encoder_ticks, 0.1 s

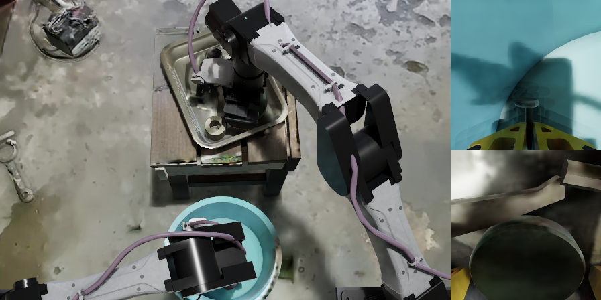R joints 33 144 126 -73 1 -46, 405 -52 359, -1 -1 -100, 98 -20 -1, 91. L joints -75 172 68 10 -26 -81, 142 73 26, 41 17 -89, 12 -98 -14, 4. Camera 16 -4 1201, 32 0 -95, -1 -100 0
2420,3683,3477,1218,2056,1529,91,1196,4006,2823,2160,1754,1123,4

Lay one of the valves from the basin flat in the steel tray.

2420,3647,3475,1218,2057,1529,91,1199,3868,2744,2131,1757,1127,0
